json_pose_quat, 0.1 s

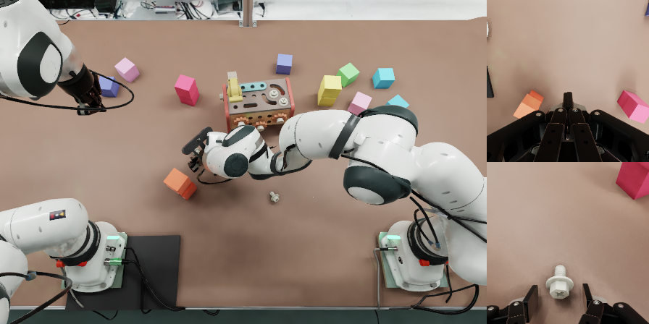R 324 200 15, 42 44 -80, 73 -68 1, 57. L 330 422 341, 0 0 -100, 100 1 0, 1. Camera -87 27 1040, 35 0 -94, 0 -100 0
{"right": {"position": [0.324, 0.200, 0.015], "rotation": [0.124, -0.869, -0.377, -0.294], "gripper": 0.057}, "left": {"position": [0.330, 0.422, 0.341], "rotation": [0.001, -0.703, -0.712, 0.000], "gripper": 0.001}}

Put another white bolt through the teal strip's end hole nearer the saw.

{"right": {"position": [0.324, 0.199, 0.015], "rotation": [0.124, -0.869, -0.377, -0.295], "gripper": 0.052}, "left": {"rotation": [0.001, -0.703, -0.712, 0.001], "gripper": 0.000}}
